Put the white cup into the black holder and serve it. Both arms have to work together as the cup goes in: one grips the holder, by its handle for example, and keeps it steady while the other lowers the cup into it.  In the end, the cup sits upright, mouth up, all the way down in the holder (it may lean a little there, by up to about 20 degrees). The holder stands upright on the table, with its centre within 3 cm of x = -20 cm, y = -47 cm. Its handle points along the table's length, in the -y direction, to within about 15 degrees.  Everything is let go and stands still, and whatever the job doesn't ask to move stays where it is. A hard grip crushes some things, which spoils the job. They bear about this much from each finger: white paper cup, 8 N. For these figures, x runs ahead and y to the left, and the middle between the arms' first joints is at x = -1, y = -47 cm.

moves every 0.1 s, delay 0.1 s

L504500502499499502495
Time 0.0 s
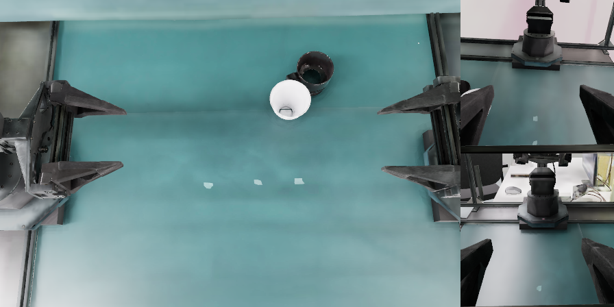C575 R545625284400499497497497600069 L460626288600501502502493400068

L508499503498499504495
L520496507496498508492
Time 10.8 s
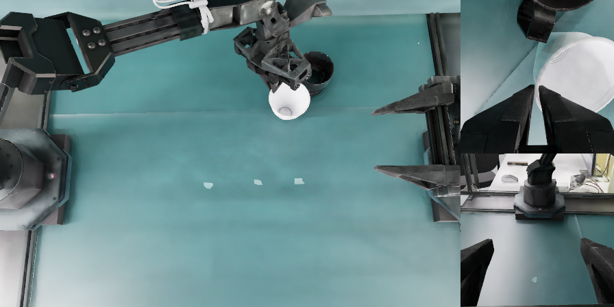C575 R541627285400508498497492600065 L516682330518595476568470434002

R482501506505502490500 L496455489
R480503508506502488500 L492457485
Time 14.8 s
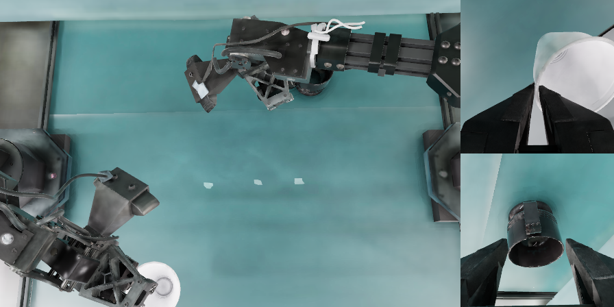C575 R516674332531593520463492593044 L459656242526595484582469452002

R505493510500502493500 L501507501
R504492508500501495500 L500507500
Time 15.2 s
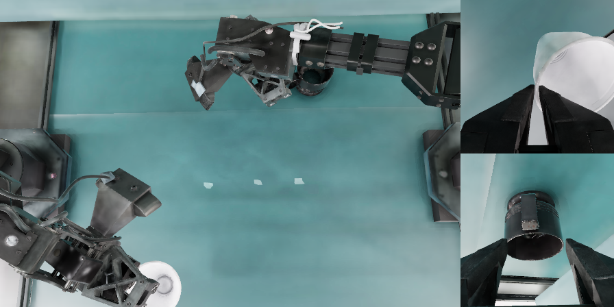C575 R517677334541589519463497593044 L459658243525596485582471452002

R504491508500501495500
R504491507500502496500
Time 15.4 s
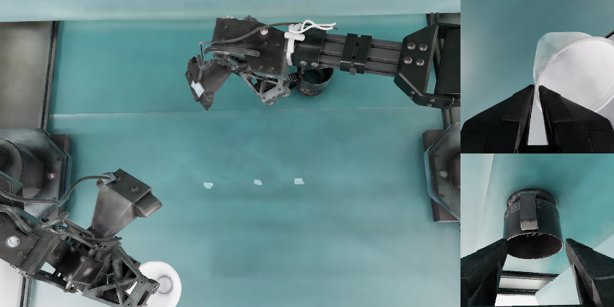C575 R518678335545588518464500593044 L459658243525596485583471451002

R504490506500502497500
R502488505
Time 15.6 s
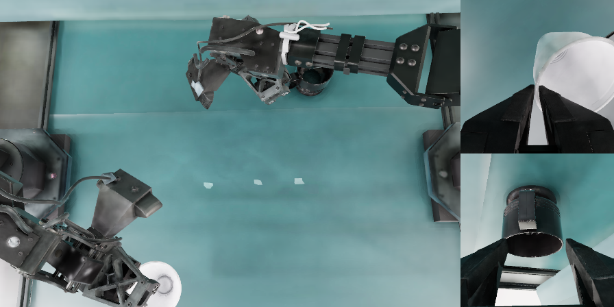C575 R519679336548586517465501594044 L459658243525596485583471451002

R501486504
R500486503
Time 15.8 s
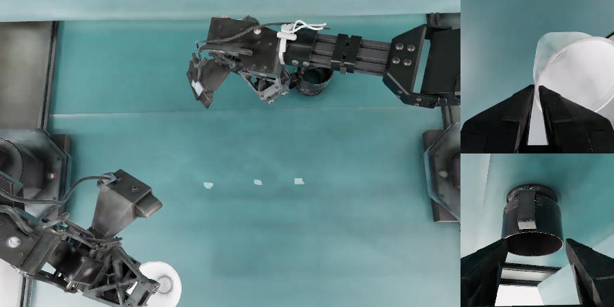C575 R519679336549586516465502594044 L459658243525596485583471451002

R500486503
R500486502
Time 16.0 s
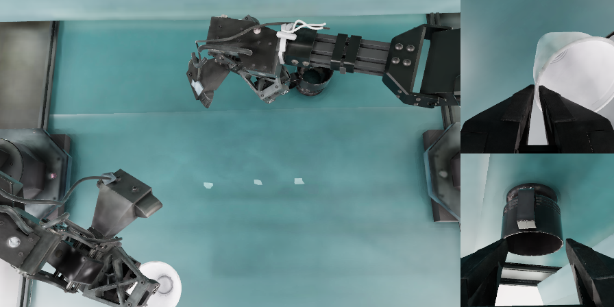C575 R519679336549586516465502594044 L459658243525596485583471451002

R500486503
R499487502
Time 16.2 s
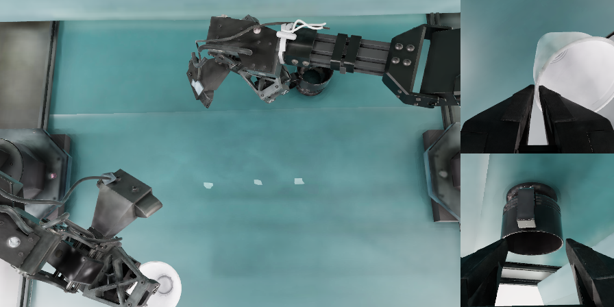C575 R519678337549585516465502594044 L459658243525596485583471451002

R499488501
R499490500
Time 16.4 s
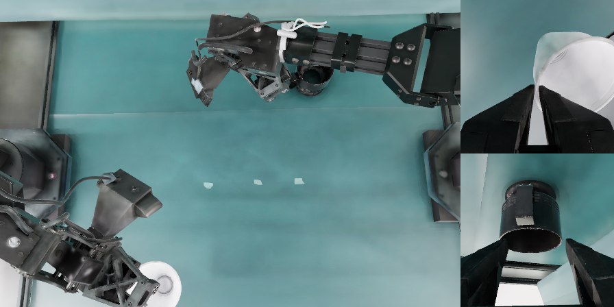C575 R519677337549586517465502594044 L459658243525596485583471451002

R499494500
R500497500
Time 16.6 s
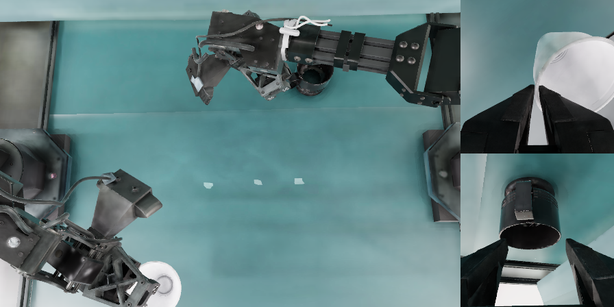C575 R519676337548586517465501594044 L459658243525596485583471451002

hold
hold
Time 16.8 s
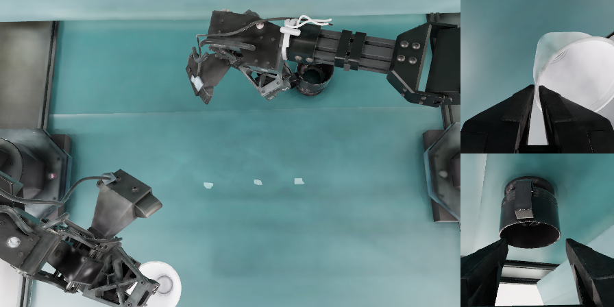C575 R519675337548586517465501594044 L459658243525596485583471451002

hold
hold
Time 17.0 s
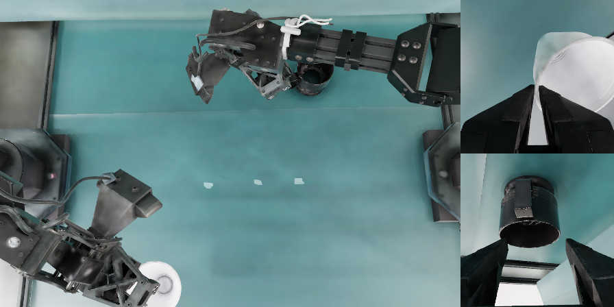C575 R519675337548586517465501594044 L459658243524596485583471451002

hold
R501505496500498500500
R503509491500497500500
R509519491500495499500
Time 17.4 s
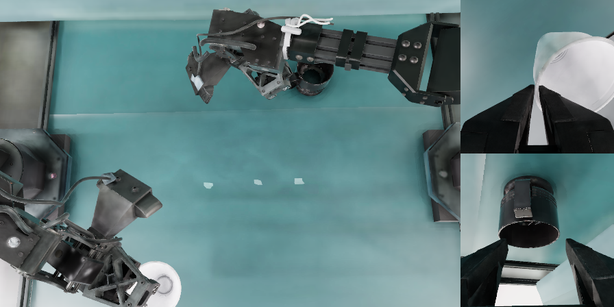C575 R519676337546587518465500593044 L459658243524596485583471451002

R513526491500493499500
R510522493499494499500
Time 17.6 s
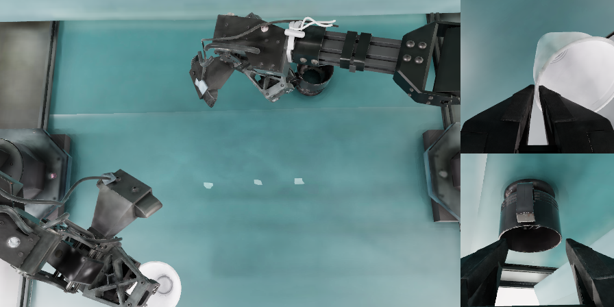C575 R521679336546587519462500592044 L459658243524596485583471451002

R510519495499496499500
R510518497
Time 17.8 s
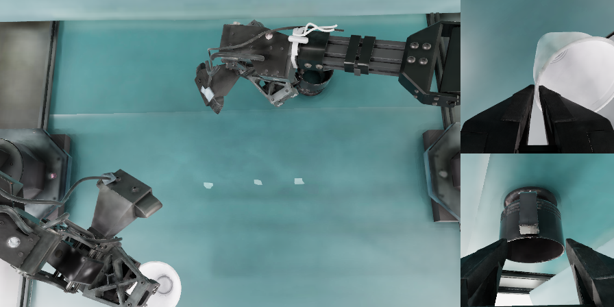C575 R522682336545587520459500591044 L459658243524596485583471451002

R510518499
R509515499
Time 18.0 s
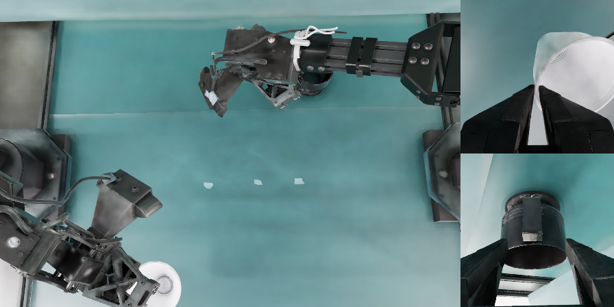C575 R523685336545587520458500591044 L459658243524596485583471451002

R509512499
R509511500
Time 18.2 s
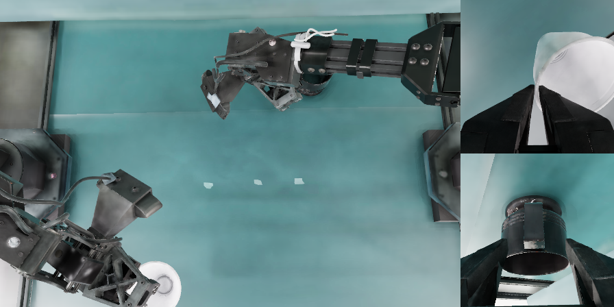C575 R524686336544587520458501591044 L459658243524596485583471451002

R509512501
R509511501
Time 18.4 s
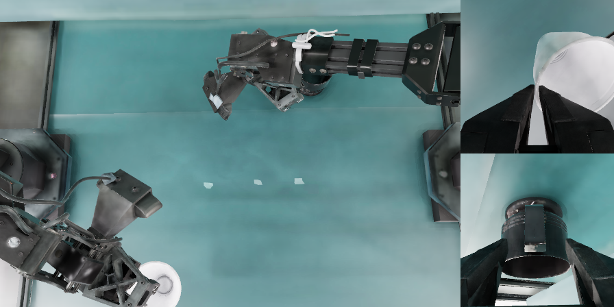C575 R525687336544587520457501590044 L459658243524596485583471451002

R509511500
R508510499
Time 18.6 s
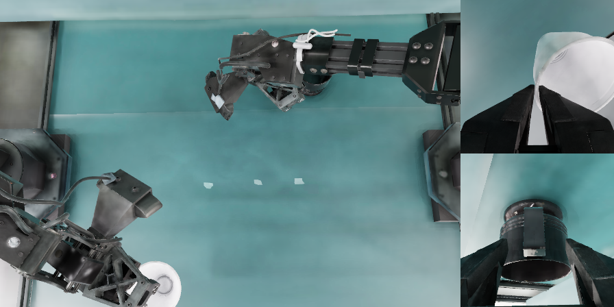C575 R525689336544587520457501590044 L459658243524596485583471451002

R507508499
R506507499
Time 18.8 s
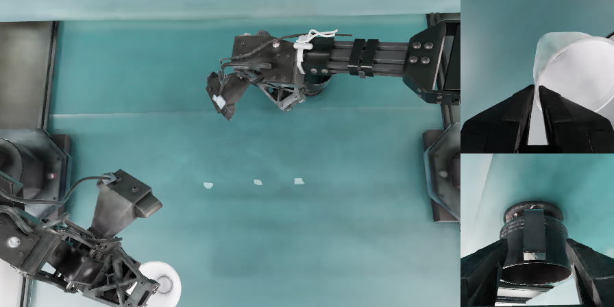C575 R526689337544587520457501590044 L459658243524596485583471451002

R505505499
R505505499500501498489
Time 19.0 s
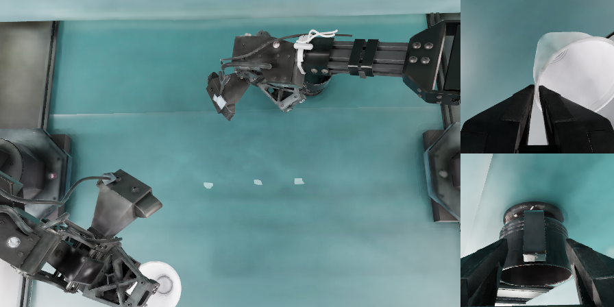C575 R526689337544587520457501590044 L459658243524596485583471451002

R505505499500501498489
R505505499500501498494
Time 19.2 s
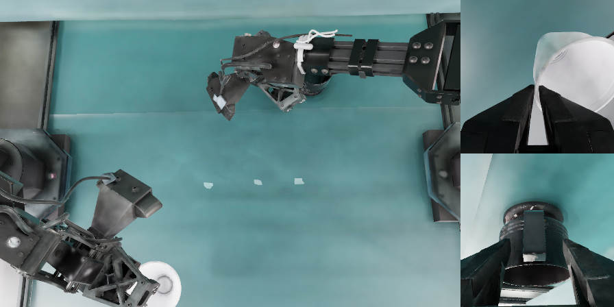C575 R526689337544587520458500591034 L459658243524596485583471451002

R505505499
R503503500
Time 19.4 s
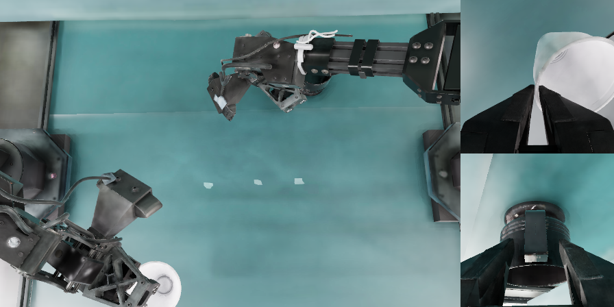C575 R527690336545587520458501591034 L459658243524596485583471451002

R502502499
hold
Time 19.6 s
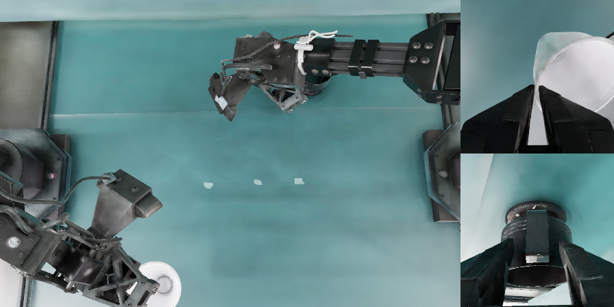C575 R527690336546587520458501591034 L459658243524596485583471451002

R501502500
R500501499500500500466
R500502499500500499466
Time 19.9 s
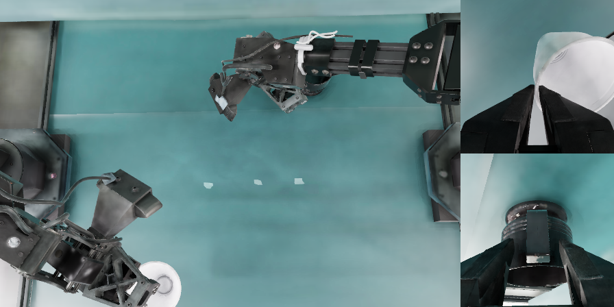C575 R527690336546587520458501591020 L459658243524596485583471451002

R500501499500500500481
R500501500500500500486
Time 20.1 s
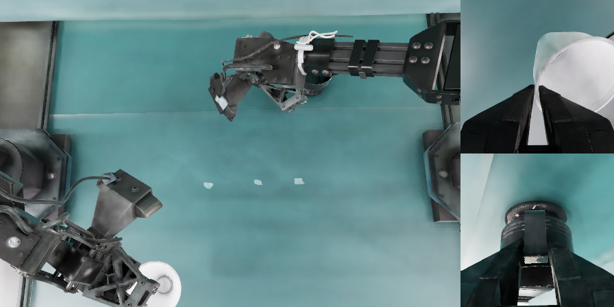C575 R527690336546587520458501591015 L459658243524596485583471451002

R500501500500500500486
R500501500500500499486
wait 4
R500495499500499500490
R499489499 L499499500
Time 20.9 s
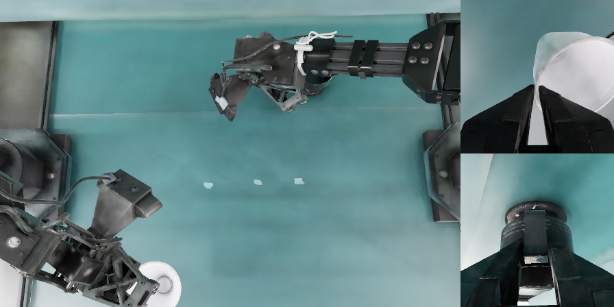C575 R527690336546586520458501591015 L459658243524596485583471451002

R499485492500490501490
R499482486500483501490
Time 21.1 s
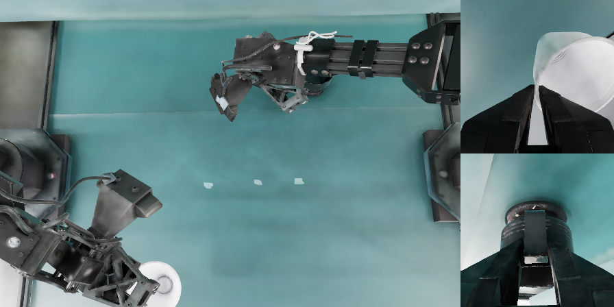C575 R528689336547586521456502590015 L459658243524596485583471451002

R496482476500478502490
R495484470500476502490
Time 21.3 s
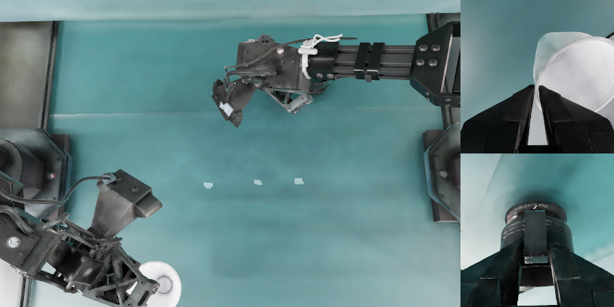C575 R528687333544586526446502584015 L459658243524596485583471451002

R495488466501476502490
R496490464501476502490
